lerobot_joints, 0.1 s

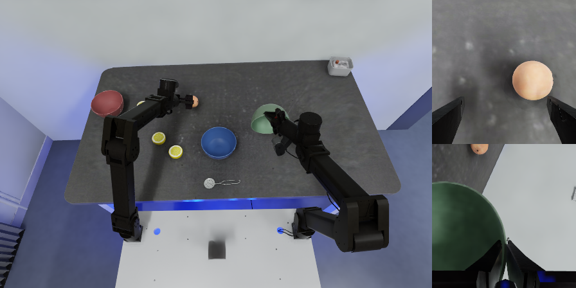R joints 5 66 35 17 -29 -114, 361 -189 235, 79 56 -24, 4 35 94, 4. L joints -14 122 92 -12 -2 -4, 563 165 90, 70 -15 -70, -17 -98 3, 79. Camera -163 -17 920, 51 2 -86, -1 -100 -2
{"right_j1.pos": 5.1, "right_j2.pos": 66.4, "right_j3.pos": 34.8, "right_j4.pos": 16.9, "right_j5.pos": -29.3, "right_j6.pos": -113.8, "right_grip.pos": 5, "left_j1.pos": -13.8, "left_j2.pos": 122.4, "left_j3.pos": 92.1, "left_j4.pos": -12.2, "left_j5.pos": -2.2, "left_j6.pos": -4.3, "left_grip.pos": 90}

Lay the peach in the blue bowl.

{"right_j1.pos": 5.1, "right_j2.pos": 66.4, "right_j3.pos": 34.8, "right_j4.pos": 16.9, "right_j5.pos": -29.3, "right_j6.pos": -113.8, "right_grip.pos": 0, "left_j1.pos": -17.4, "left_j2.pos": 125.8, "left_j3.pos": 96.1, "left_j4.pos": -12.7, "left_j5.pos": -4.5, "left_j6.pos": -5.0, "left_grip.pos": 91}
